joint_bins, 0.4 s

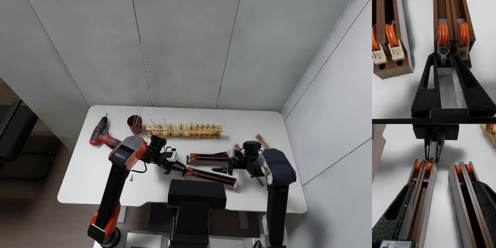R joints 6 122 -41 -39 74 -46, 329 -109 113, 4 97 -24, 100 -4 1, 64. L joints -23 134 -58 -16 -64 62, 314 36 41, -15 -92 -37, -99 16 0, 15. Camera -92 4 1042, 56 3 -83, 8 -100 1

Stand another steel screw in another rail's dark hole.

128 128 128 128 128 128 175 146 116 120 186 130 180 43
